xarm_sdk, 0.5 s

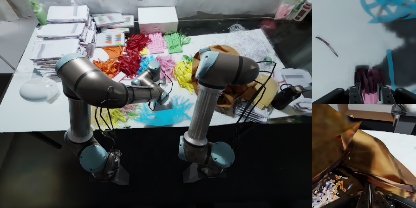R 479 -404 21, -63 -22 -74, -30 95 -3, 4. L 471 10 16, 0 1 -100, -100 3 0, 32. Camera -176 27 1026, 50 -2 -87, -3 -100 1
right.set_servo_cartesian([479.1, -404.2, 21.1, -177.5, -42.3, -164.3])
right.set_gripper_position(40)
left.set_servo_cartesian([471.2, 10.2, 15.9, 179.7, 0.3, -91.8])
left.set_gripper_position(314)

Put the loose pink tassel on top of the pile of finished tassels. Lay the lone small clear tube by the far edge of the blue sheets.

right.set_servo_cartesian([514.7, -330.5, 87.5, -177.5, -42.2, -164.1])
right.set_gripper_position(0)
left.set_servo_cartesian([454.0, 81.1, 100.2, 179.7, 0.3, -71.2])
left.set_gripper_position(0)
